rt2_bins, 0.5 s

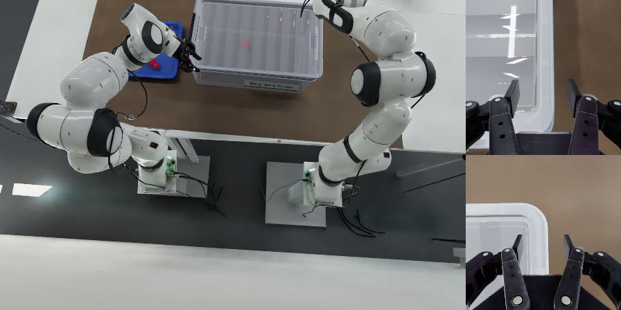R 692 -317 191, 30 1 -96, -3 -100 -2, 55. L 378 220 188, 1 -58 -82, -100 2 -3, 55. Camera -277 30 1180, 26 1 -97, 8 -100 1

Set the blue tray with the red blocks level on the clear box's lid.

0 124 121 157 128 128 128 96 138 149 155 137 133 151 98
